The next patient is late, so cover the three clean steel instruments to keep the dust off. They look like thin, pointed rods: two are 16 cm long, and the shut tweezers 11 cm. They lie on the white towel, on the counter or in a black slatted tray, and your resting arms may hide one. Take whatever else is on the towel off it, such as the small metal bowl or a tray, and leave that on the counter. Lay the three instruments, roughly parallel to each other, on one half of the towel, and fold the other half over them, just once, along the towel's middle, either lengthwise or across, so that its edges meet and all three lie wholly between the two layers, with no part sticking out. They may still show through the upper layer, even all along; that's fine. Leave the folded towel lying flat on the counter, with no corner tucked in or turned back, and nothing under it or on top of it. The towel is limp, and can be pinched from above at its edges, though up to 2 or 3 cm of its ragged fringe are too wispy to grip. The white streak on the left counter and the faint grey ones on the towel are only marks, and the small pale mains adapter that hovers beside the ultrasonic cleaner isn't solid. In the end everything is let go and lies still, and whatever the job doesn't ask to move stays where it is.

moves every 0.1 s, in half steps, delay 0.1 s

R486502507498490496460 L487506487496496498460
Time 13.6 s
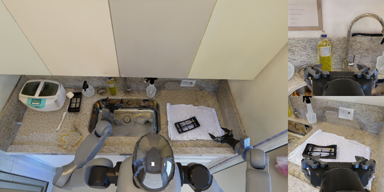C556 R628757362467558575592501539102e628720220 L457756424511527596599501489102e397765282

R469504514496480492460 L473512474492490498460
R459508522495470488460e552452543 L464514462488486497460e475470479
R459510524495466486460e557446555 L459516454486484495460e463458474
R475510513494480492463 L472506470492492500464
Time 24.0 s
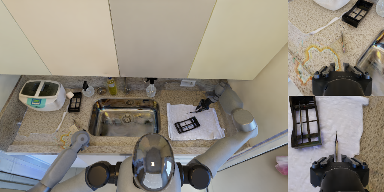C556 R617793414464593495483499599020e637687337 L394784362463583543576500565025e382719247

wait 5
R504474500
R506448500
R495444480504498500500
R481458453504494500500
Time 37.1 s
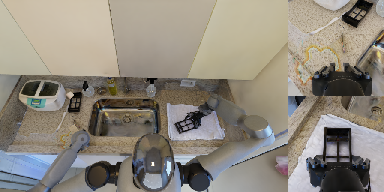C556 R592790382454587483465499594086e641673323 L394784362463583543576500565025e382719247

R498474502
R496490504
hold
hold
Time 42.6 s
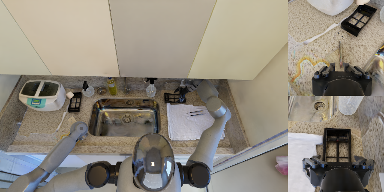C556 R574794446451587506501493600099e611693360 L387788376462583541574501567025e376713263

L493504514
L493504514500498498500
L495504514
L493504514
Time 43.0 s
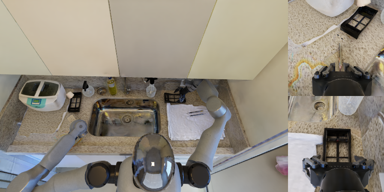C556 R574794446451587506501493600099e611693360 L385788379462583541573500568025e375713266

L498502508
hold
hold
hold
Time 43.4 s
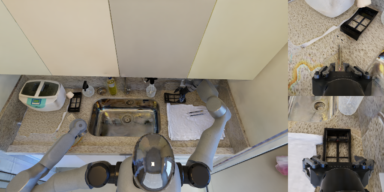C556 R574794446451587506501493600099e611693360 L385789380462583541573500568025e375712268

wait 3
L491508510
L485514515
L481514515500498502500
L490510507
L494510504
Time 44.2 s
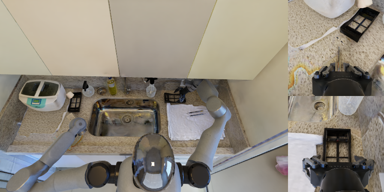C556 R574794446451587506501493600099e611693360 L383791383462583541573500569025e374711270

L494512506
L492512506
L496508504
L496508502
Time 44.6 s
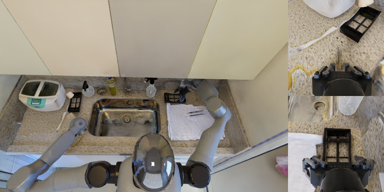C556 R574794446451587506501493600099e611693360 L382792384461583541573500569025e374711271

L494510504
L494512504
L496508502
hold
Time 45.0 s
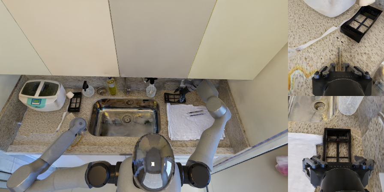C556 R574794446451587506501493600099e611693360 L381794385461583541573500569025e374710272

hold
hold
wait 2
L500502498498500500476
L500502498498500500476
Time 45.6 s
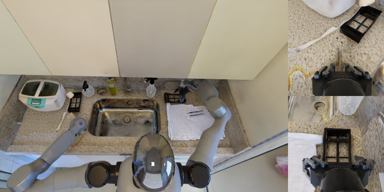C556 R574794446451587506501493600099e611693360 L381794385461583541573500569019e374710272

L498502498500500500486
L498500498500500500493
L500500498500500500493
L500500498500500500493
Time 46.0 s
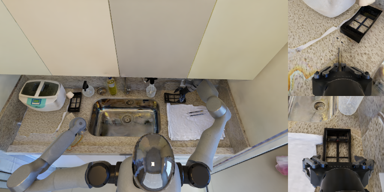C556 R574794446451587506501493600099e611693360 L381794385461583541573500569008e374710272

L500482498
L500466498
L504452508
L503448510
L504466508
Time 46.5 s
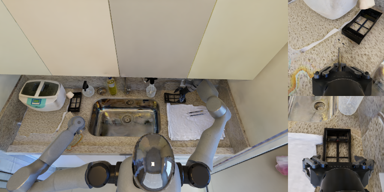C556 R574794446451587506501493600099e611693360 L380789383461583539573501569008e374711271

L504484508
L502492506
L502492506
L502492506
L502494504
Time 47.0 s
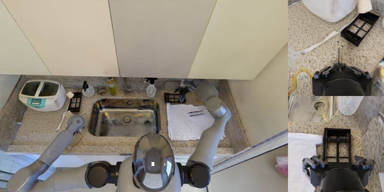C556 R574794446451587506501493600099e611693360 L380786384461583540573501569008e374712270

L500496504
hold
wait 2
R498470500502498504500 L530498506500508500493
R496442500501498510500 L560494509500518502493
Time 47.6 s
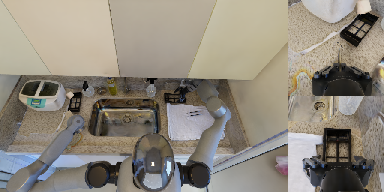C556 R574793446451587506501494600099e612693359 L381786384462583541573500568008e374712271

R498452502502500508500 L548496507500514502493
R511476479502500502494 L550500503500514500493
R519486451500500498494 L562500506500518500493
R525482439500500498489 L578498508498522500493
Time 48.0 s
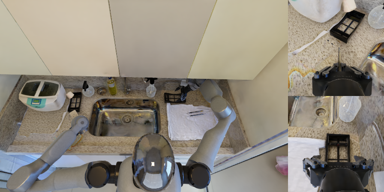C556 R575786443448585507501492600096e616688356 L391784386465582545580501560008e374711273

R512488459500498500489 L552500505498516502493
R515496455500498500489 L550500505500516502493
R523500441500500498489 L564500506500518502493
R532498432498500496489 L578498506500522500493
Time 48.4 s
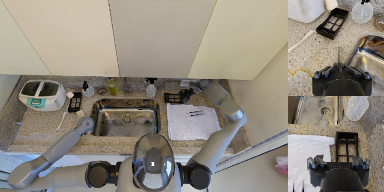C556 R579784434449585508501491600082e624682348 L403783388470582549587502550008e373709277

R515498455498498498489 L550500503498514500493
R513498455500498500489 L548500503498514502493
R523500443500500498489 L564498508500520502493
R532500432498502496489 L576498506500522502493
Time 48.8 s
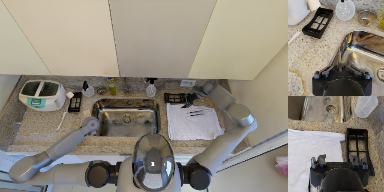C556 R584783423450586508501492600068e631677339 L415782390476581553592502539008e373707283

R517498455498500498489e530500460 L550500503498514502493
R514498457498498500489e532504460 L550500503498514500493
R521498445500498500489 L562498506500518500493
R528500431498500498490 L574498506500524502493
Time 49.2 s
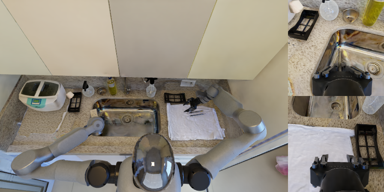C556 R589783413452587507501492600053e638676330 L427781392482581555596503528008e373705291

R517498455498500498493 L548500503500516502493
R514498457 L548502503500514502493
R525498445 L564502506500518502493
R530502434496500500500 L576500506498522500493
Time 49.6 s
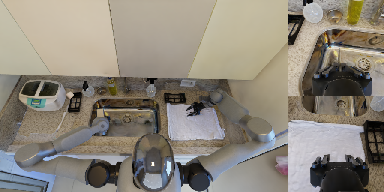C556 R594783403453588507500493600045e644676320 L439781394488581558599504515008e374702299

R517500455 L546500503498514500493
R516498457 L546500505500514502493e512476539
R525500443498500498500 L562500508500518502493e519470555
R530502434 L572498508500522502493
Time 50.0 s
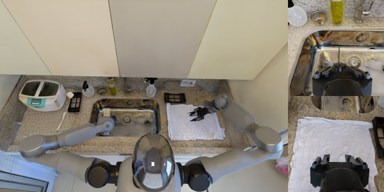C556 R599783392454589505500494600045e649679309 L451780395494581559600505503008e376698309

R516498457e521530451 L544502504500514502493
R516498459498498500500e521538449 L544502506500514502493
R523498447 L560502509500518500493
R525498439 L571500512500520500493
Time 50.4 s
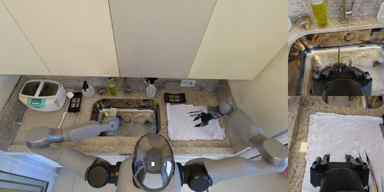C556 R605783381455589503500496600045e654686297 L463780396501581559599506490008e380695319

R514498461498500502500 L544500508500512502493
R510498463e509568450 L544500506500514502493
R525498447 L560504507500518502493
R519500441500500502500 L572502510500522502493
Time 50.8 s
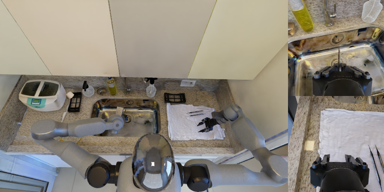C556 R611784370457590501499499600045e657699283 L475780398508580559597507478008e385692328

R497492476504502506500e494544462 L544502508500514502493
R518496469 L541502510500512502493e528482534
R518504459 L560504509500518502493e538478542
R521504453496498500500 L569502512500520502493
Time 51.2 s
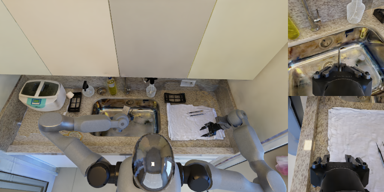C556 R614783363455589503500497600045e656715273 L487780399514580558594508466008e392689336

R514504467 L542502508500512502493
R505504486 L544502508500514500493
R498502494 L560504509500520502493
L569504512500520502493
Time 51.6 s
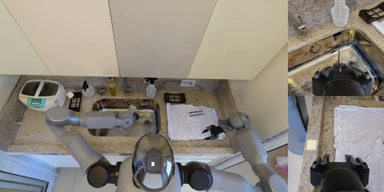C556 R616783358455589501499499600045e656713269 L499780401521580556588509454008e399686344

L543502510500512500493
L541504510500512502493
L560506509500518502493
Re502486500 L571504512500522502493
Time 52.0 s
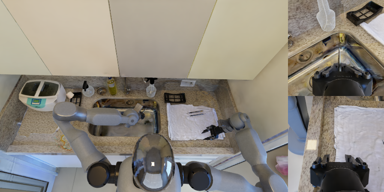C556 R615783358455589501499499600045e656713269 L511780403527581553582510444008e406685350

Re502484500 L541504510500512502493e537480522
L543502512502512500493e541478520
L557506511500518502493
L567506512500520502493
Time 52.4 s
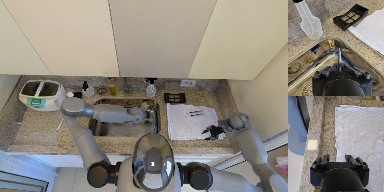C556 R616783357455589500499499600045e656712269 L523781404533581549574510434008e415682356

L543502512502512502493
L543506510500512502493e543480516
L559506511500518502493e557476519
L565504518502520502493
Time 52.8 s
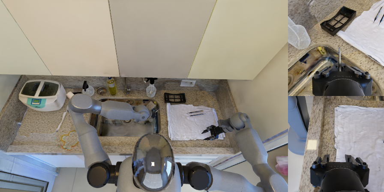C556 R616783357455589500499499600045e656711269 L535782405538581545565511425008e425680360

L539504516502512502493
L541506512500512502493e545482511
Re500486500 L560506509500518502493e561478512
Re500486500 L567502518502520502493
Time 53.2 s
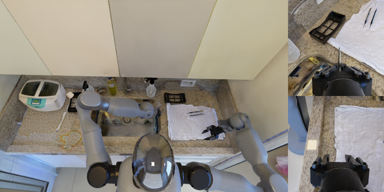C556 R615783358455589501499499600045e656711269 L547782406543581540555512417008e435677363

L539504516502512502493
L541504516500512502493
L559506511500518502493
L571504516502518500493e566498510
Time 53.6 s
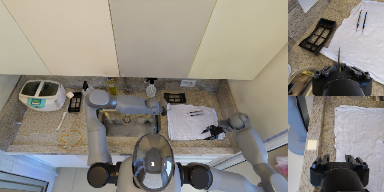C556 R615783358455589501499499600045e656710269 L558783408546582535543513411008e445677365

L543504512500510500493e546494505
L541504516500512502493
L553508517502516502493
L559508515502516502493
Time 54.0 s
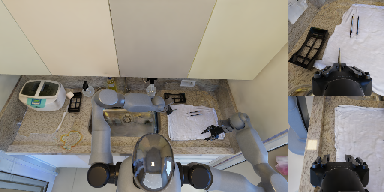C556 R616783357455589500499499600045e656710269 L570784410550582529532513406008e455677367

L537508514500510502493
L523514515500504500493
Re500488500 L517526511500502500493
Re500486500 L518528503500504502493
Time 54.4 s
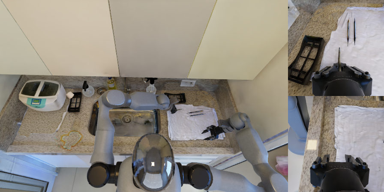C556 R615783358455589501499499600045e656709269 L578786412551582526526514404008e463679368

L514520503
L508510506e500522506
L504512504e496524506
L504512502
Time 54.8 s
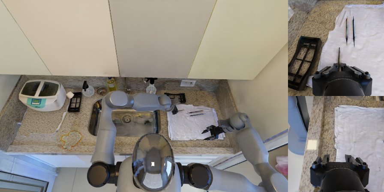C556 R616783357455589500499499600045e656708269 L581789412551582525523514404008e466683369

L502512502
L504512502
L504514502
L502514502
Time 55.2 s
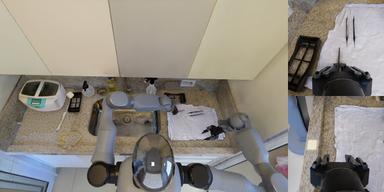C556 R616783357455589500499499600045e656708269 L581791412551582525524514404008e466685369

L500512502
L500506502500500500514
L500502502500500500514
L502502502500500500511
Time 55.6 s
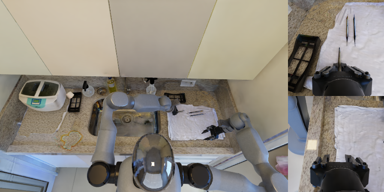C556 R616783357455589500499499600045e656708269 L582793412551582525524514404013e467687370

hold
hold
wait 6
R486518501 L492472496
R470538502 L484442493
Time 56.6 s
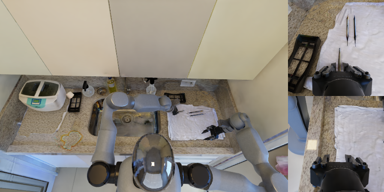C556 R615784358455589501499498600045e656708269 L581792412551582525524514404020e466686369

R476530495 L488452497
R486520493 L469472490
R490522499 L443480481
R486528497 L433472486
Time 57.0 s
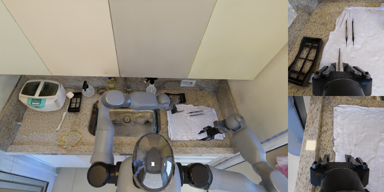C556 R611789358455589501499498600045e656707270 L576784411551582525524514404020e460681368

R490518495 L459486488
R494512496 L459490486
R496514498 L441488485e455462481
R494516498 L427486486e445456475
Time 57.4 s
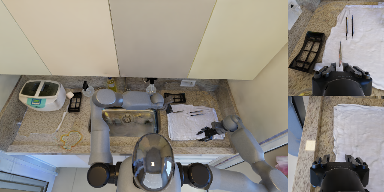C556 R609792358455589501499498600045e656707272 L566780409551582525524514404020e450676366

R496512498 L451492485
R498506498498502498460 L453494483
R500502498500502498460 L441488483
R500502498500500500467 L427486486e448462467
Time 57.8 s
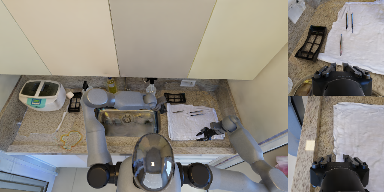C556 R608794358456590501500499600023e657707272 L554778407551582525524514404020e441670362

R502502498500500500486 L453492485e473464474
R504502498500500500491 L453492485
R502500498500500500491 L439488482
R502500498500500500491 L429486486
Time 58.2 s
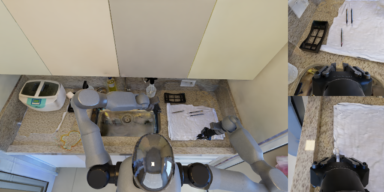C556 R608794358455590501499499600009e657707272 L542775405551582525524514404020e433664357

L455492485e474472470
L455492485e478468469
L439488484
L427486486
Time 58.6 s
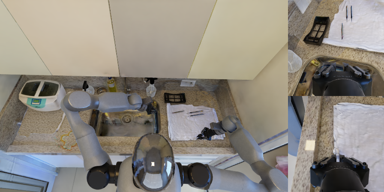C556 R608794358455590501499499600009e656707272 L531773403551582525524514404020e425660350

L455490485
L457490486
L441488483
L433486486e455484451
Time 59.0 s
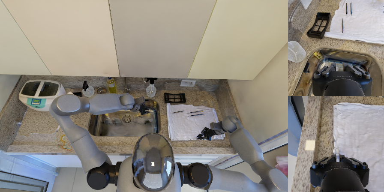C556 R608794358455590501499498600009e656707272 L519770400551582525524515404020e416658343

L455490487e474484464
R500492502 L463492490
R500484502 L465494490
R500480506 L468494492
